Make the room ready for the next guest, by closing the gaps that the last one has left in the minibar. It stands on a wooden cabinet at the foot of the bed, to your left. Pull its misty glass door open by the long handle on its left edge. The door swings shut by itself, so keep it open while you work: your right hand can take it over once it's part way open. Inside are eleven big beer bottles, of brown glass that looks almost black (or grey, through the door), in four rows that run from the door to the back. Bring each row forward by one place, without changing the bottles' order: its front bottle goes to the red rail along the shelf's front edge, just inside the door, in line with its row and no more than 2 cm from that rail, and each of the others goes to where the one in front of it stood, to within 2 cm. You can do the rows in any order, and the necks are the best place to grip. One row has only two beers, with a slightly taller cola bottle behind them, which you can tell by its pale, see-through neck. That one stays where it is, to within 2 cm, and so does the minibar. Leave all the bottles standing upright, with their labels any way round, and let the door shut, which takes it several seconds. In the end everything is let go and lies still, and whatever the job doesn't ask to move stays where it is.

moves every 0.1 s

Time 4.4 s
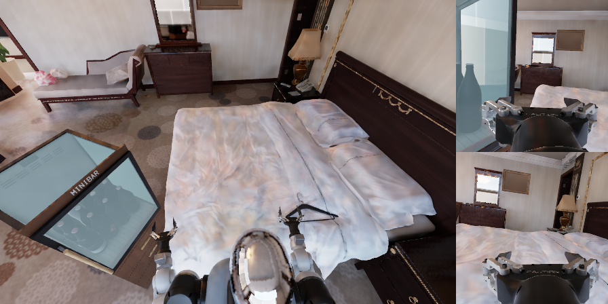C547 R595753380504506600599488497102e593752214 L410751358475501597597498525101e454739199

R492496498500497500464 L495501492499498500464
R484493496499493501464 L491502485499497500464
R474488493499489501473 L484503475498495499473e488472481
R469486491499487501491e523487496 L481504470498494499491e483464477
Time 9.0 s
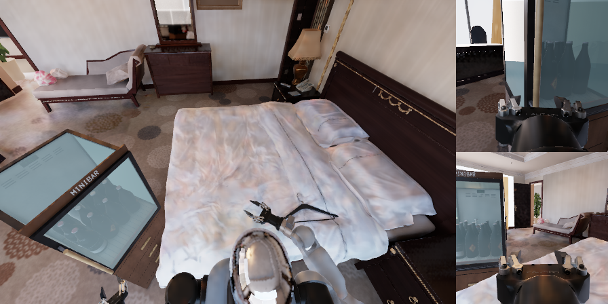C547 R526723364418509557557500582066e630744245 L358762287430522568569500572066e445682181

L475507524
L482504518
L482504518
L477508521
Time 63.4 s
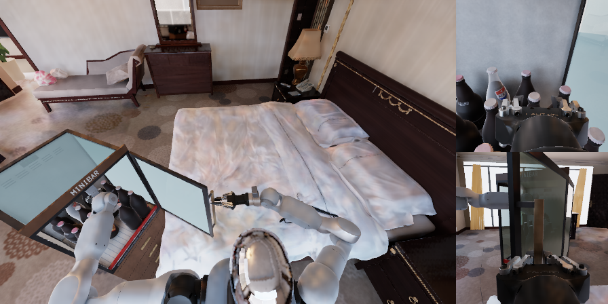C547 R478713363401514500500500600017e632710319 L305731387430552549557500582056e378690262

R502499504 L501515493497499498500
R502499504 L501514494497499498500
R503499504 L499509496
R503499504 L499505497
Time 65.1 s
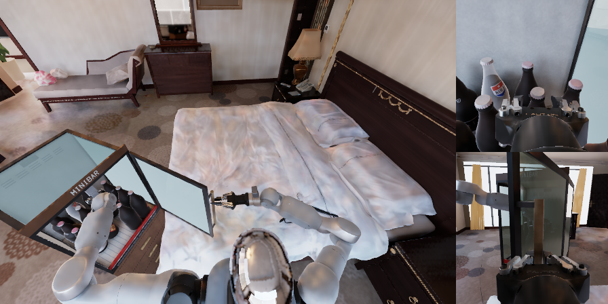C547 R478713363401514500500500600017e632710319 L297742390430554547556501583056e378682272

R502499504 L491506504
R503499504 L494504503
R503499504 L497502501500500500460
R502499504 L500500501500501500460
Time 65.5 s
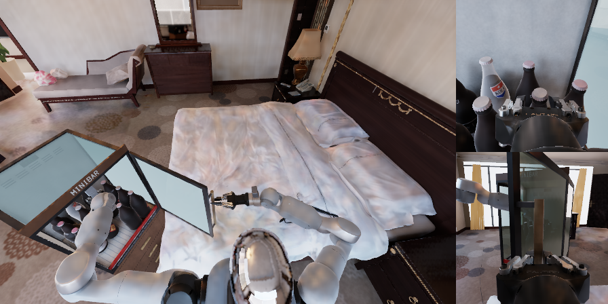C547 R478713363401514500500500600017e632710319 L295744391430554547556501583036e378680274

R502499504 L501499502501501500460
R503499504 L500499500501500500474
R503499504 L500499500500500500477
R502499504 L500500500500500500477
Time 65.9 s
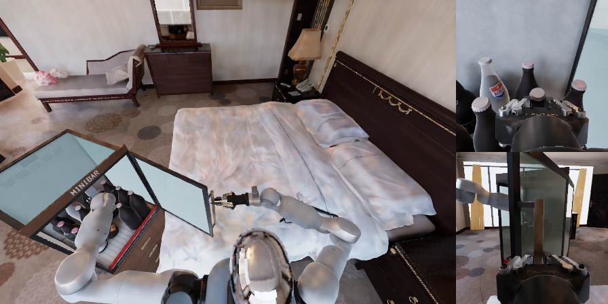C547 R478713363401514500500500600017e632710319 L295744391430554547556501583024e378680274

R502499504 L500500500500500500477
R503499504 L500497500
R503499504 L500494500501500501490
R502499504 L500492501
R502499504 L499490501
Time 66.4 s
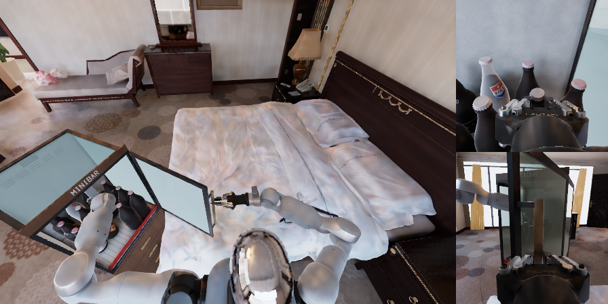C547 R478713363401514500500500600017e632710319 L296744391431554547557501583024e378681273

R503499504 L498489502
R503499504 L498488503
R502499504 L498488504
R502499504 L498488505
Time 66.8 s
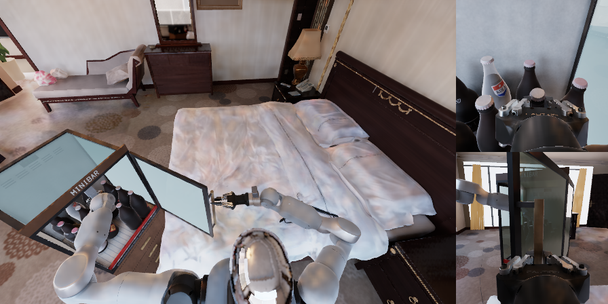C547 R478713363401514500500500600017e632710319 L296744390431555546556501583024e378681273

R503499504 L498488505
R503499504 L498488505
R502499504 L498488505
R502499504 L498488506
R503499504 L499488506
R503499504 L499489506
R502499504 L499491505
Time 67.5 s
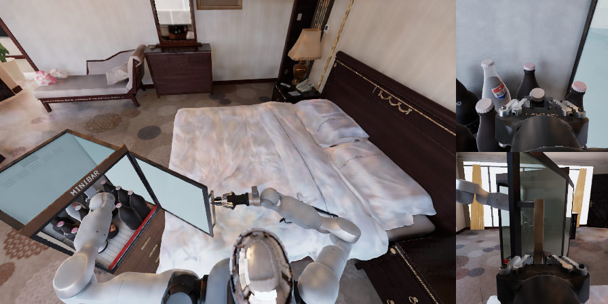C547 R478713363401514500500500600017e632710319 L296742391430554547556501583024e378681273

R502499504 L500496503
R503499504 L500498501
R503499504
R502499504
R502499504
R503499504
R503499504
R502499504 L502500500
R502499504 L508500497
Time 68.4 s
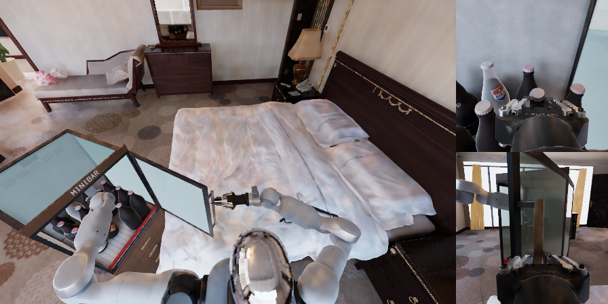C547 R478713363401514500500500600017e632710319 L296741391430553547556501583024e378681272

R503499504 L513500495
R503499504 L521502492499501499490
R502499504 L527503490
R502499504 L532503489499502498490
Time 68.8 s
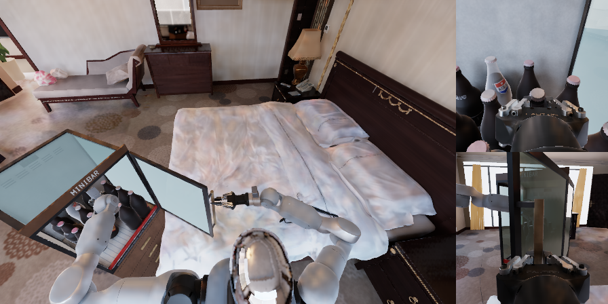C547 R478713363401514500500500600017e632710319 L303741386430554546556502583024e377687265

R503499504 L535502489500503498490
R503499504 L535501490500503498490
R502499504 L533501491499503499490
R502499504 L527501494
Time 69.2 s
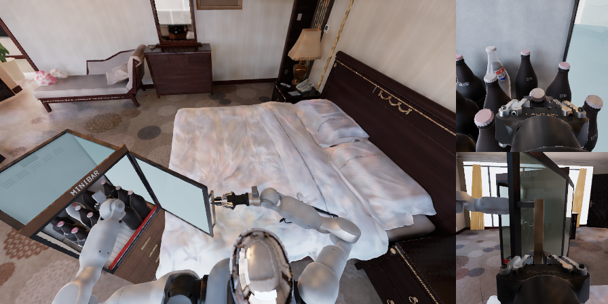C547 R478713363401514500500500600017e632710319 L315741381432555548558501582024e378694257

R503499504 L521501495
R503499504 L514502497
R502499504 L509504498
R502499504 L505505500
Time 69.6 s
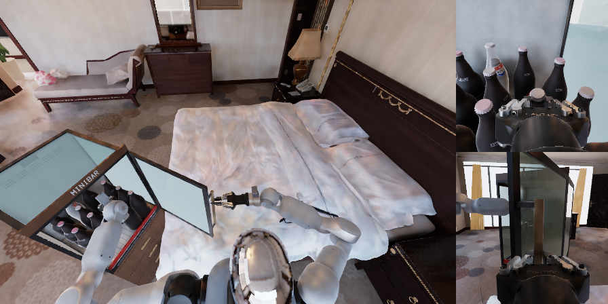C547 R478713363401514500500500600017e632710319 L319742380432555548558500581024e379696254

R503499504 L503507499
R503499504 L502509499
R502499504 L503509499
R502499504 L502508499499501500533
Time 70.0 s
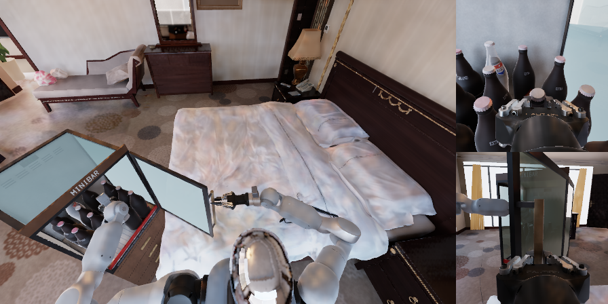C547 R478713363401514500500500600017e632710319 L318743381432554549558500581026e379696254

R503499504 L502506499499501500533
R503499504 L504509498498501499528
R502499504 L505520493495501497510
R502499504 L500516497495501497500
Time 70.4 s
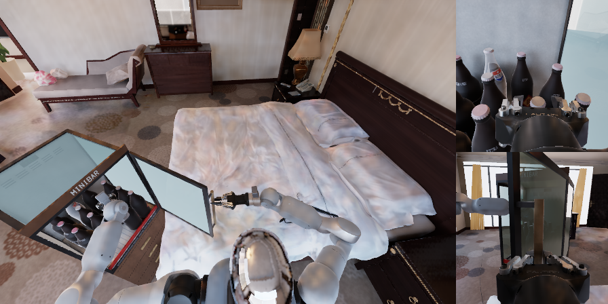C547 R478713363401514500500500600017e632710319 L318739383431552550559499581055e379695255

R503499504 L494511500496501498500
R503499504 L483506504496500498500
R502499504 L475506505495499498500
R502499504 L478508502495499498500
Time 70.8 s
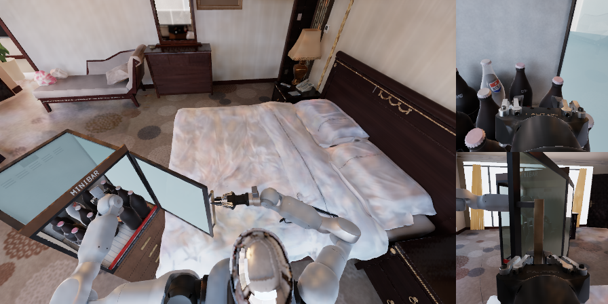C547 R478713363401514500500500600017e632710319 L310734388431552551558498581055e378690261

R503499504 L476515498495499498500
R503499504 L471517498496498498500
R502499504 L468517497495498498500
R502499504 L468518496495498498500
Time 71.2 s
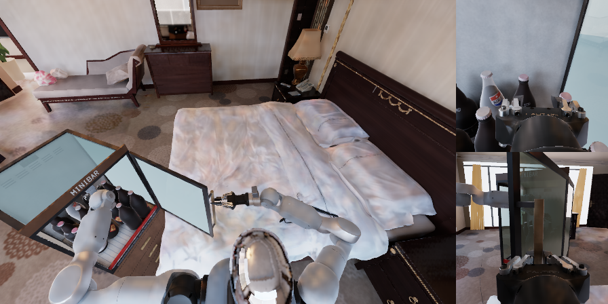C547 R478713363401514500500500600017e632710319 L299731392430552550557498582055e377684269

R503499504 L470518495495497498500
R503499504 L474519494495497499500
R502499504 L479519493495498499500
R502499504 L488521490495499498500
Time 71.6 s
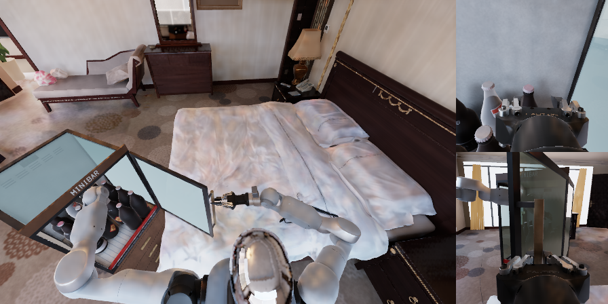C547 R478713363401514500500500600017e632710319 L290730394429551548555498583055e378678276

R503499504 L490520490495499498500
R503499504 L491520492495499498500
R502499504 L490519491495499498500
R502499504 L491520490495499498500
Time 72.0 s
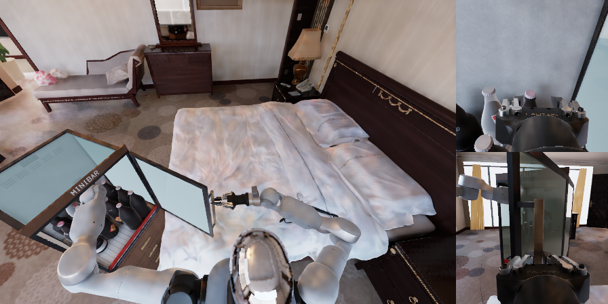C547 R478713363401514500500500600017e632710319 L286730396428551548554498584055e379676280

R503499504 L492521490495499498500
R503499504 L494520491496499498500
R502499504 L493519490496499498500
R502499504 L494520490495499497500
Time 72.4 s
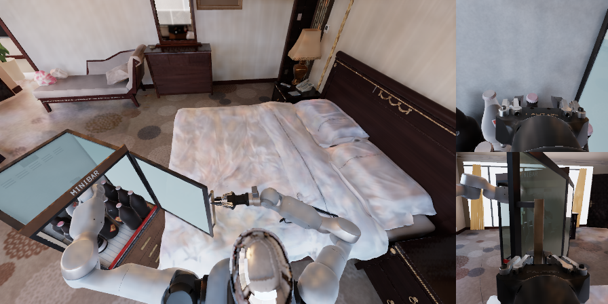C547 R478713363401514500500500600017e632710319 L283729396428551547554498584055e379675283

R503499504 L496520489495500497500
R503499504 L499520489496500498500
R502499504 L500521487496499498500
R502499504 L501521488496499498500
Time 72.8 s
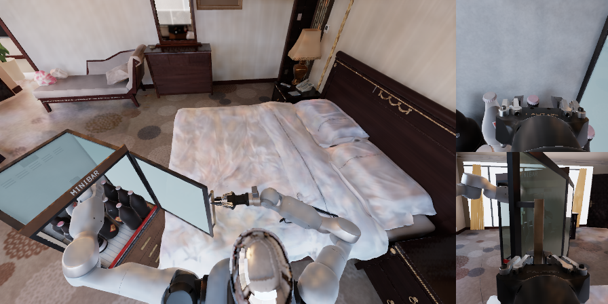C547 R478713363401514500500500600017e632710319 L282729396428551547553498585055e380674284

R503499504 L502521489495500498500
R503499504 L501522489495500497500
R502499504 L500515492497500498500
R502499504 L499507495
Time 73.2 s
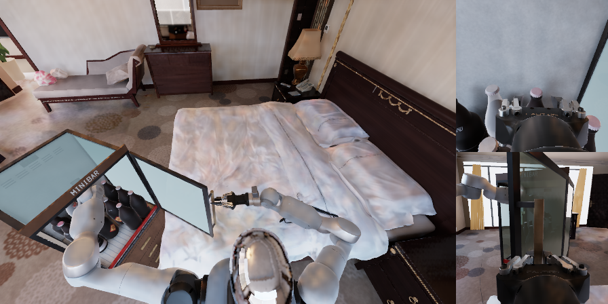C547 R478713363401514500500500600017e632710319 L282734394429554545553500585055e380675284

R503499504 L500504497
R503499504 L501503499
R502499504
R502499504
R503499504
R503499504
R502499504
R502499504 L495505503
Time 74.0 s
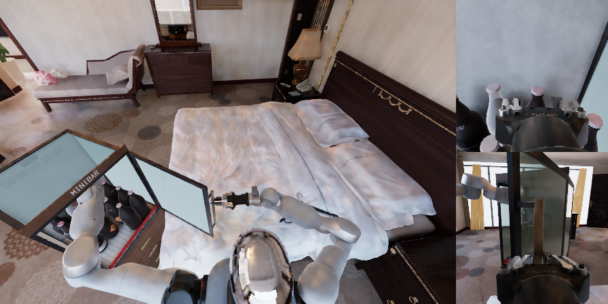C547 R478713363401514500500500600017e632710319 L282735394429554545554500584055e380675285

R503499504 L489511507
R503499504 L482513508
R502499504 L480513506
R502499504 L481511504
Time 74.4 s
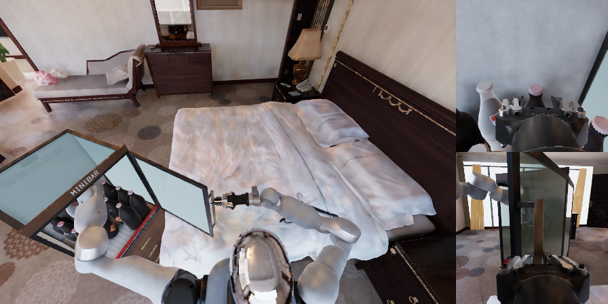C547 R478713363401514500500500600017e632710319 L278740398430555545554500584055e382675293

R503499504 L484507504
R503499504 L487505504
R502499504 L490504503
R502499504 L493502502
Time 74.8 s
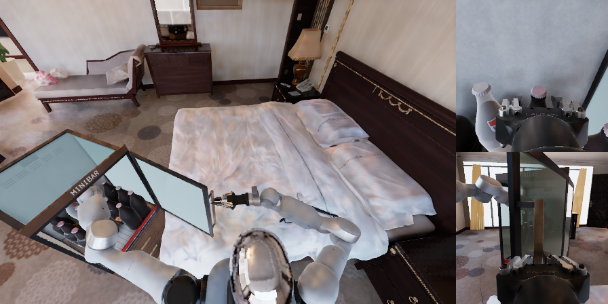C547 R478713363401514500500500600017e632710319 L274744399429555545554501584055e385678301

R503499504 L496499501500499501460
R503499504 L498497501500500501460
R502499504 L499497501501500500460
R502499504 L499497500501499500474
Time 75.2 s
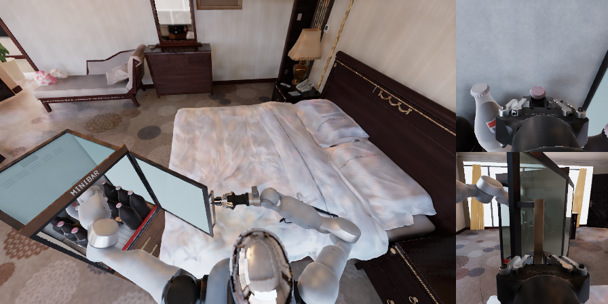C547 R478713363401514500500500600017e632710319 L273744400429555545554501584025e385679303

R503499504 L498497500501499500476
R503499504 L498498500500500500476
R502499504 L499498500500500501476
R502499504 L499495500
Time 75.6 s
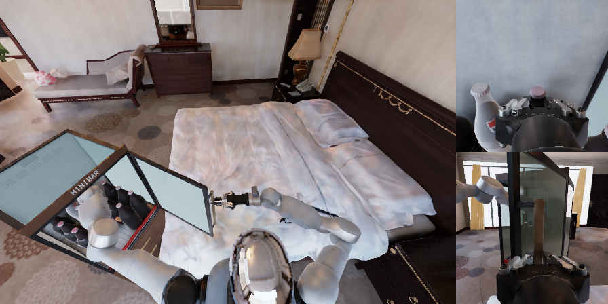C547 R478713363401514500500500600017e632710319 L273744400429555544554501584025e385679303

R503499504 L499493500
R503499504 L498491500501500501490
R502499504 L498489501
R502499504 L497488501
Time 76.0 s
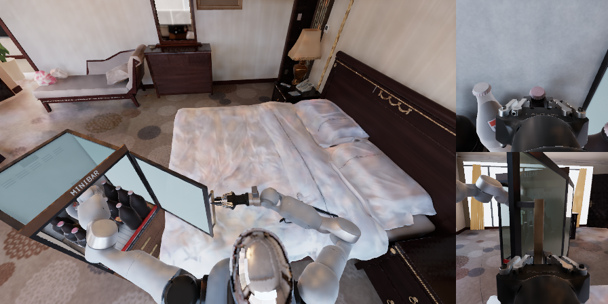C547 R478713363401514500500500600017e632710319 L274744399429555544554502584025e385678301

R503499504 L497486502
R503499504 L497488503
R502499504 L497488503
R502499504 L497489504
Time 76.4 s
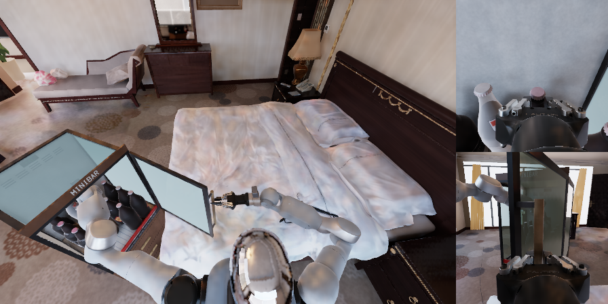C547 R478713363401514500500500600017e632710319 L274744399429556544554502584024e385678301

R503499504 L496489504
R503499504 L496488504
R502499504 L496488504
R502499504 L497490503
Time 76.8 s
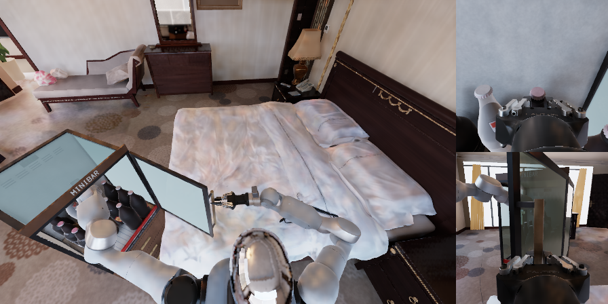C547 R478713363401514500500500600017e632710319 L273742399429555544554502584024e385677301

R503499504 L498493503
R503499504 L499496502
R502499504 L499498501
R502499504
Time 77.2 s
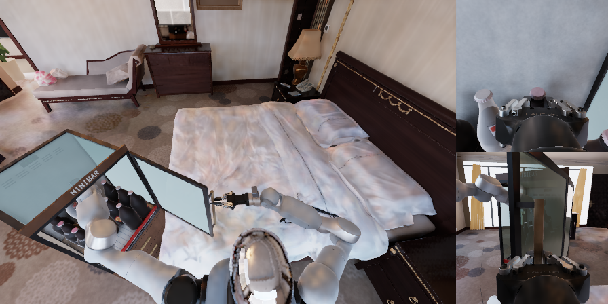C547 R478713363401514500500500600017e632710319 L273741400428554545553501585024e385677301

R503499504
R503499504
R502499504
R502499504
R503499504
R503499504
R502499504 L501500499
R502499504 L502500499
R503499504 L508500497
R503499504 L512500496
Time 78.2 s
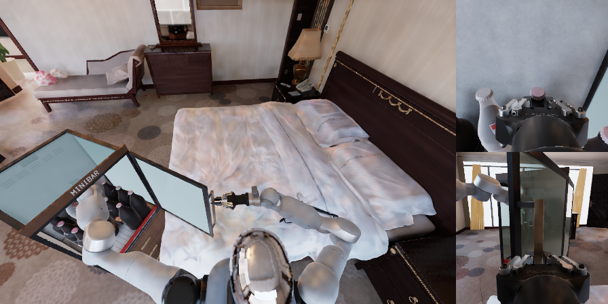C547 R478713363401514500500500600017e632710319 L274740399428553544553501585024e384676298

R502499504 L521501495500501499490
R502499504 L527502495
R503499504 L533502495500503498490
R503499504 L536502496500503498490
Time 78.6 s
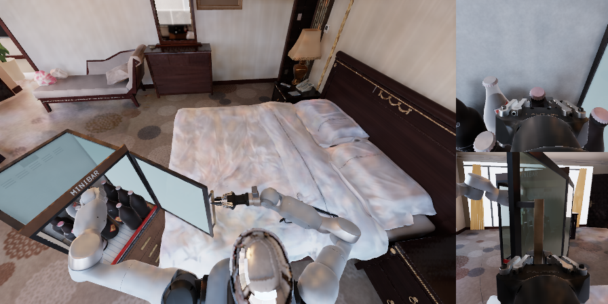C547 R478713363401514500500500600017e632710319 L282741394428554544553502585024e380676286

R502499504 L536501497500503498490
R502499504 L535501499500503498490
R503499504 L530500501500503499490
R503499504 L525498503501503499490
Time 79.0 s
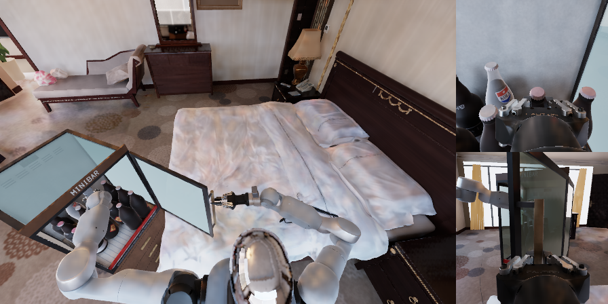C547 R478713363401514500500500600017e632710319 L292742390430556544554501584024e378679276

R502499504 L517498505
R502499504 L512499506
R503499504 L508501506
R503499504 L505502506
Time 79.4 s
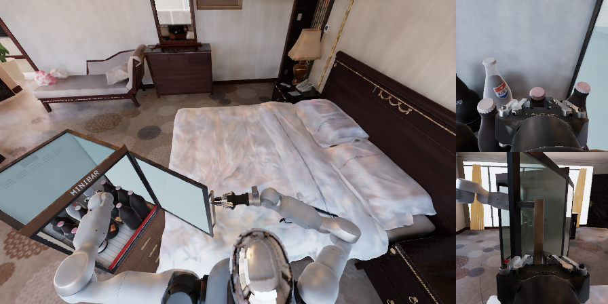C547 R478713363401514500500500600017e632710319 L294743390431556546555500584024e378680274

R502499504 L505503505
R502499504 L506503505
R503499504 L505502505499502501533
R503499504 L505502505499502500533
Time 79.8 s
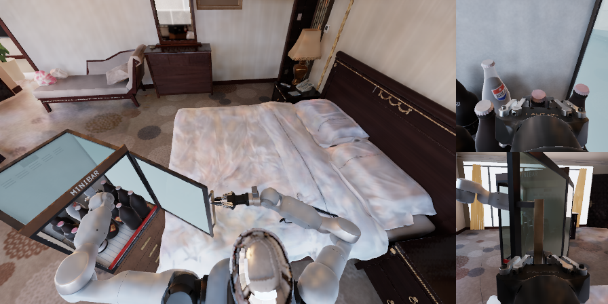C547 R478713363401514500500500600017e632710319 L294743391430554546555500583027e378680274

R502499504 L507506502498501499528
R502499504 L507513496497501498510
R502499504 L512508494497502499500
R503499504 L517503492497502498500
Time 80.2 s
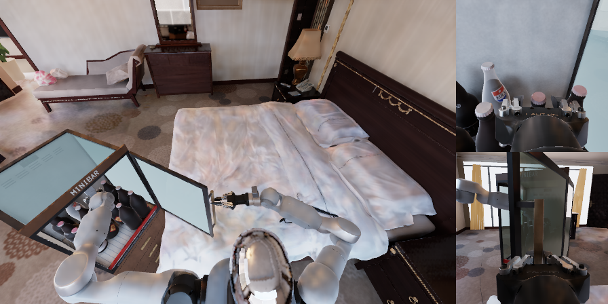C547 R478713363401514500500500600017e632710319 L295741391430554547555500583055e378681272

R503499504 L523490487
R502499504 L528482484499500499500
R502499504 L530489478500498499500
R502499504 L530497475500497499500
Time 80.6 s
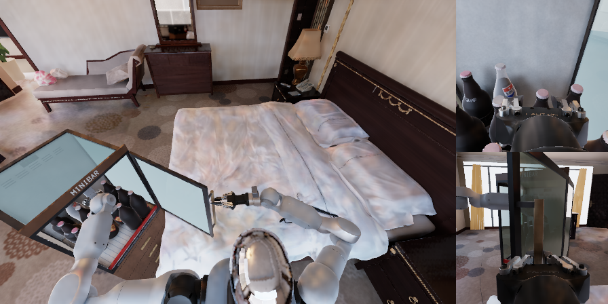C547 R478713363401514500500500600017e632710319 L302734382428553544552500586055e378690262

R503499504 L526503475499497498500
R503499504 L525503476499496499500
R502499504 L524503473499495500500
R502499504 L524505474499497499500
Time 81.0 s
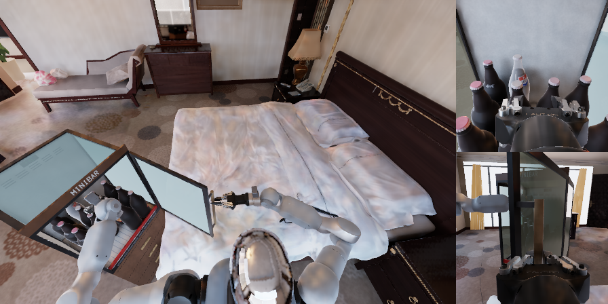C547 R478713363401514500500500600017e632710319 L309734370424554537544500590055e379698253

R503499504 L522504475499497499500
R503499504 L521503477499497500500
R502499504 L519504480499497500500
R502499504 L517505483
